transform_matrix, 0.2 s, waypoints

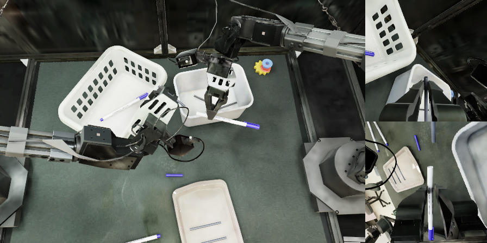R 139 -115 153, -51 27 -82, 77 -28 -58, 8. L 192 2 184, 83 -27 -49, 26 -59 76, 4. Camera -154 -27 796, 40 -2 -92, -5 -100 1
right matrix: 0.382 0.768 -0.514 0.139 0.922 -0.280 0.267 -0.115 0.061 -0.576 -0.815 0.153; gripper: 0.008
left matrix: 0.497 0.255 0.830 0.192 0.758 -0.594 -0.271 0.002 0.424 0.763 -0.488 0.184; gripper: 0.004

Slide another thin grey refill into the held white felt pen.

right matrix: 0.382 0.768 -0.514 0.139 0.922 -0.280 0.267 -0.116 0.061 -0.576 -0.815 0.153; gripper: 0.000
left matrix: 0.503 0.249 0.828 0.183 0.753 -0.597 -0.278 -0.009 0.425 0.763 -0.488 0.178; gripper: 0.000
